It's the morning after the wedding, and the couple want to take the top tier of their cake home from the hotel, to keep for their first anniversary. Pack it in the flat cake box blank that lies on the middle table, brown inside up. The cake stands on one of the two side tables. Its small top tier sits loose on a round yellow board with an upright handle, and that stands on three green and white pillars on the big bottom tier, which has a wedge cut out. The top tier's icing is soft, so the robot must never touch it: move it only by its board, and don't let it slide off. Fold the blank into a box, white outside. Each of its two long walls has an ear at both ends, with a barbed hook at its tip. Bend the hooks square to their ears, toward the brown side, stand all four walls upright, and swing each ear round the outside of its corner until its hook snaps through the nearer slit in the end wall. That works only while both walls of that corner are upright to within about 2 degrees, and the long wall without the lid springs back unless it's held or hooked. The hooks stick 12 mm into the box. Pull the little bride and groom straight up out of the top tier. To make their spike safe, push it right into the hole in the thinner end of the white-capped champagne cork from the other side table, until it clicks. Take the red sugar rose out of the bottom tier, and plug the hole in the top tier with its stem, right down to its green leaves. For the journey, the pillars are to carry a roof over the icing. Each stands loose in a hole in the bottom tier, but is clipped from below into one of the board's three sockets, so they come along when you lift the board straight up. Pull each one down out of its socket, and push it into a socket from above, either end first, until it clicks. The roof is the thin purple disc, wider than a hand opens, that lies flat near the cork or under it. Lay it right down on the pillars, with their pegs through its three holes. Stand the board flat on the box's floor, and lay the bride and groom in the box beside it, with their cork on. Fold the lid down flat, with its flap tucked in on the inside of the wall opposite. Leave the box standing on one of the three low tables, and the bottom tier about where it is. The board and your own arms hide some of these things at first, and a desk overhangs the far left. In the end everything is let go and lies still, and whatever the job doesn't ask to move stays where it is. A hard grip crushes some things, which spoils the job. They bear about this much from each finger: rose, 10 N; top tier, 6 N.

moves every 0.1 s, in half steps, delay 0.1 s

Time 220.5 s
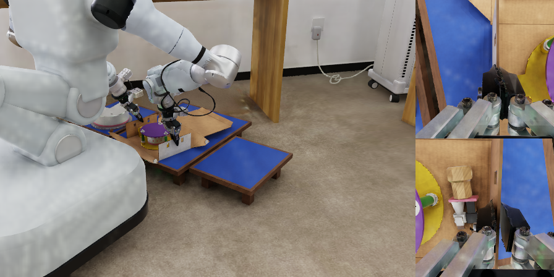C527 R471709631516598513567499426022e513600554 L432702679541585533565499424002e318602670

R501496512503500500505 L497502502
R500496510 L497502502
R500496507 L497502502
R499496506 L497502502
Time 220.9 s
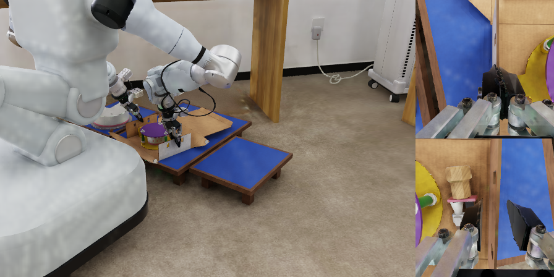C527 R472709631516598514567499426026e513599554 L432702679541585533565499424002e318602670

R500466503 L497502502
R500434503 L497502502
R495432503503492500500 L497502502
R488446501504484499500 L497502502
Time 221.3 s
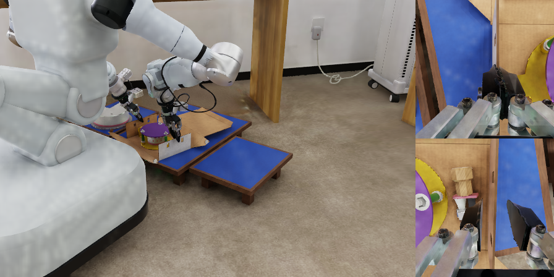C527 R471700632515598515569500427026e515597553 L432702679541585533565499424002e318602670

R480472489502474499500 L497502502
R474488484502466499500 L497502502
R472496481503462500500 L497502502
R472496481503462500500 L497502502
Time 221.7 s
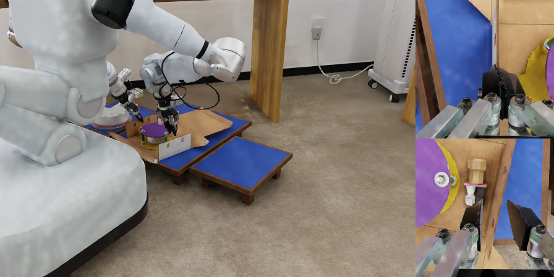C527 R466696630512597521583502444026e517593551 L432702679541585533565499424002e318602670

R472496481502464499500 L497502502
R469496480500464500500 L497502502
R469496480500464500500 L497502502
R473496482502464499500 L497502502
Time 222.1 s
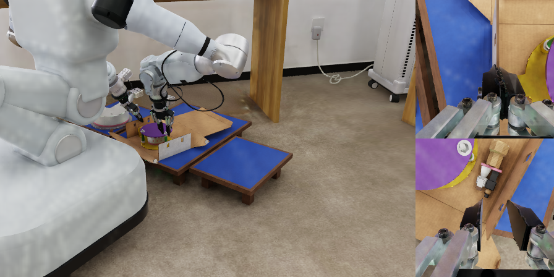C527 R459695627506597524595502468026e519590549 L432702679541585533565499424002e318602670

R472496481503462500500 L497502502
R472496481503462500500 L497502502
R473498480502464499500 L497502502
R471498484502464499500 L497502502
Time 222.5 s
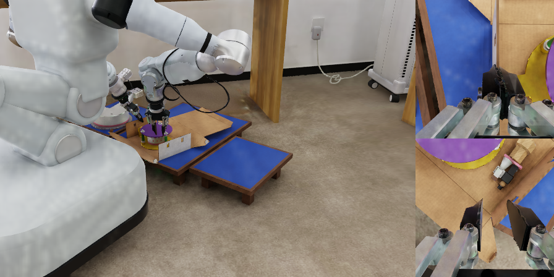C527 R453694625499596528600502495026e520586548 L432702679541585533565499424002e318602670

R470502485500464500500 L497502502
R471504486502464499500 L497502502
R470508489503464500505 L497502502
R468510489501462502505e509468547 L497502502
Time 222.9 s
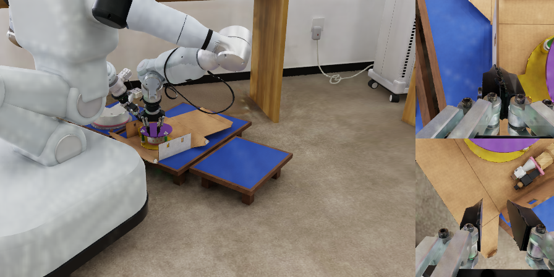C527 R445694622491596528597502522028e521583550 L432702679541585533565499424002e318602670

R471516494502462499513e508464563 L497502502
R476518500502462496511 L497502502
R473520500500466497517 L497502502
R476520500502472499512 L497502502
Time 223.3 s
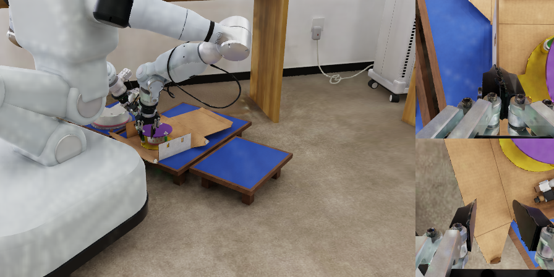C527 R439697622484595526588501547043e522579560 L432702679541585533565499424002e318602670

R481518501502476499508e495472565 L497502502
R487514499502482499512e495464569 L497502502
R494510502500484497510 L497502502
R493512500499486498507 L497502502
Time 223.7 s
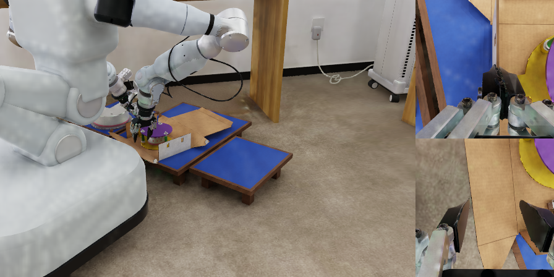C527 R435700622481595525581501559059e521576570 L432702679541585533565499424002e318602670

R491512501502486499500 L497502502
R493512500502488499500e490478549 L497502502
R492510499500490500500e486474554 L497502502
R500506503500492497500 L497502502
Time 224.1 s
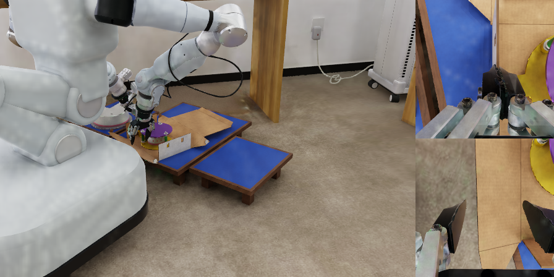C527 R432702622478595524576501565060e520573576 L432702679541585533565499424002e318602670

R503502500 L497502502
L497502502
L497502502
L497502502
L497502502
L497502502
L497502502
L497502502
L497502502
L497502502
L497502502
L497502502
R503530498 L497502502
R506560498 L497502502
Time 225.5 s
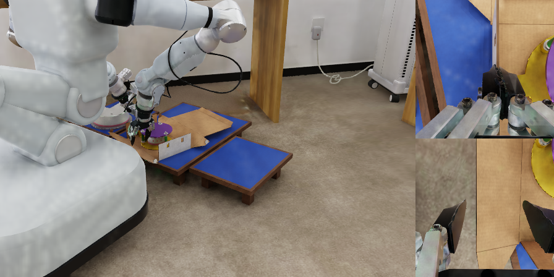C527 R433703623479595525575499566060e518573579 L432702679541585533565499424002e318602670

R504554492 L497502502
R507546495 L497502502
R508546501 L497502502
R512524504 L497502502
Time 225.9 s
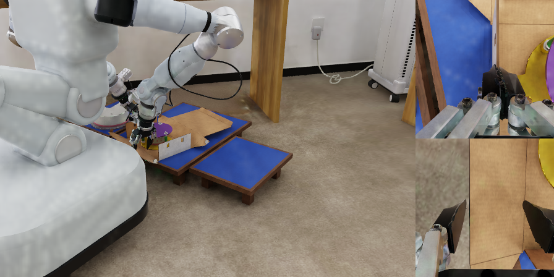C527 R434714622479595525575499566060e517577580 L432702679541585533565499424002e318602670

R510494503 L497502502
R510476507 L497502502
R513472508e508468504 L497500502
R512472511500500500493e507466507 L497502502
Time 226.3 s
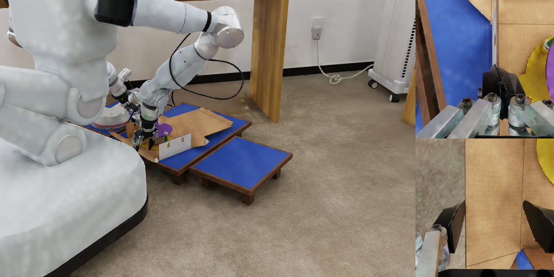C527 R436711623479595524575500566060e517575580 L432702679541585533565499424002e318602670

R514474512500500500493 L497502502
R516476513500500500489
R520478518500500500493
R524482520502502499488
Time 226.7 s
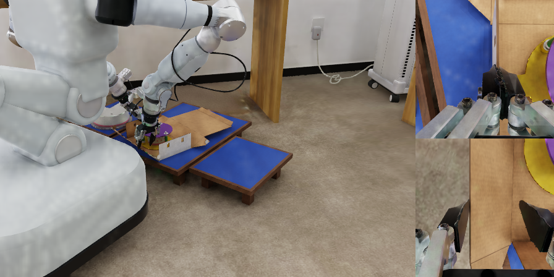C527 R438706624478595523574501567050e518570581 L432702679541585533565499424002e318602670

R527486525502502499491
R525496529502502499485e498480511
R525506532503502498489e495488518
R517508520502500499493
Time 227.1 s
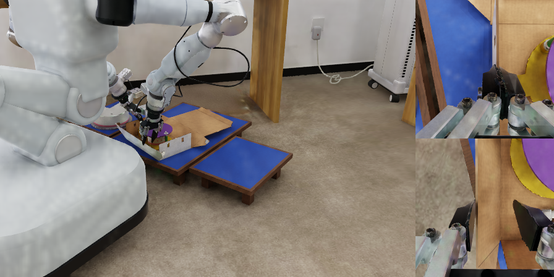C527 R441705628478595524575501566035e519567581 L432702679541585533565499424002e318602670

R511510512499500498492
R509512513502500499493
R506512513502500499495
R501510504500500500493
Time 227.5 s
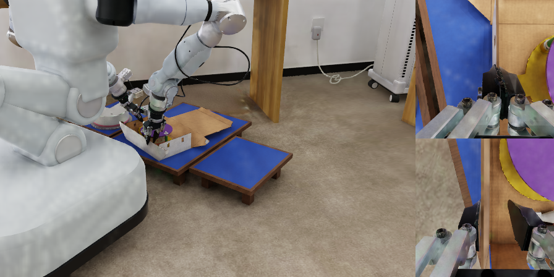C527 R443707630479595524575500567027e518567583 L432702679541585533565499424002e318602670

R497506500500500500494
R495502496500500500488
R495502496500500500491
R492502496500500500488
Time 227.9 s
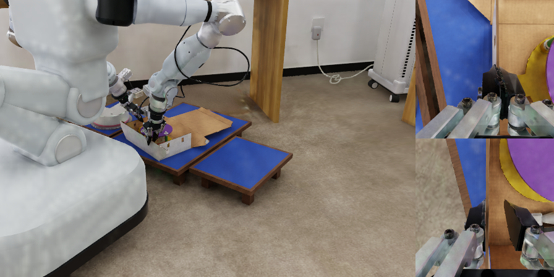C527 R442707630479595524575500567016e518567583 L432702679541585533565499424002e318602670

R492502496500502500493
R495500496500502500489
R497500500500500500493e497496507
Re497496507
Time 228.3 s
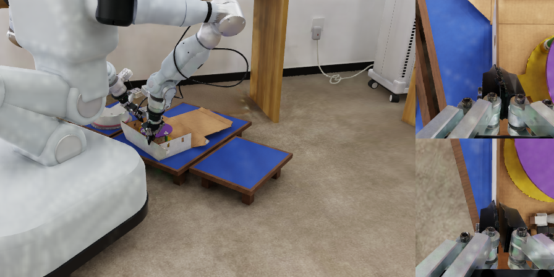C527 R441708629479595524575500566003e518568584 L432702679541585533565499424002e318602670

hold
hold
hold
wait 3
L497500502501498502524
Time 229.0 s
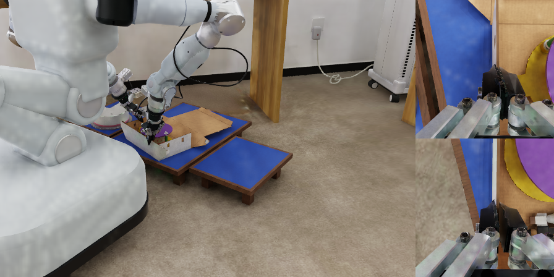C527 R441708629479595524575500567003e517568584 L432702679541585533565499424002e318602670

L497500502501498502524
L506498498502500499519
L510492497500502497506
L508494497
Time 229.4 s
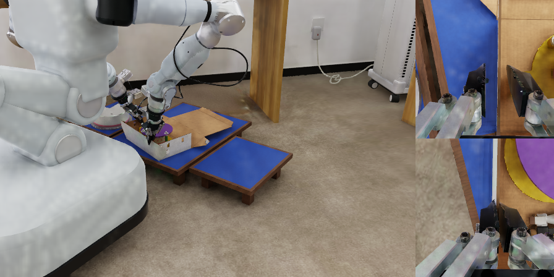C527 R441708629479595524575500566003e517568584 L431703680540585534566500424025e318602670

L504494499
L503496500
L501466502
L501434502
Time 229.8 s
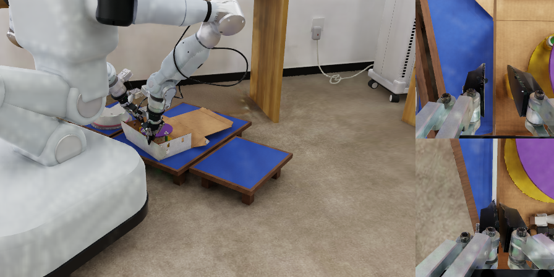C527 R441708629479595524575500566003e517568584 L431701679539586534565500424026e317602671

L499430496496492501500
L492446486492486503500
L481470477487480506500
L474484474484472509500
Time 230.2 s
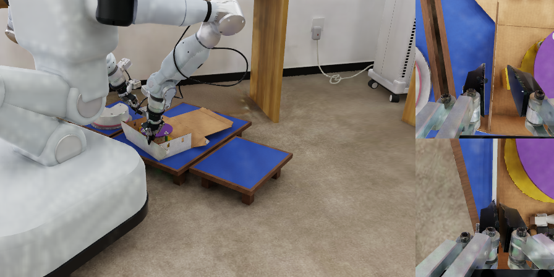C527 R441708629479595524575500566003e517568584 L427691677533589532573498431026e317600671

L472496471484470509500
L474502467483470510500
L472510471484472512519
L481510479489476508519
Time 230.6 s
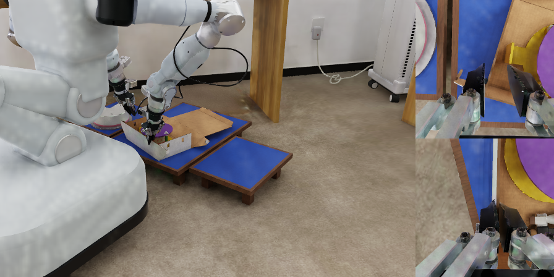C527 R441708629479595524575500566003e517568584 L421692671519594527586497449031e319603670

L481512484490480507514
L490506490492490503500
L493506493494492502516
L488508494495490503515
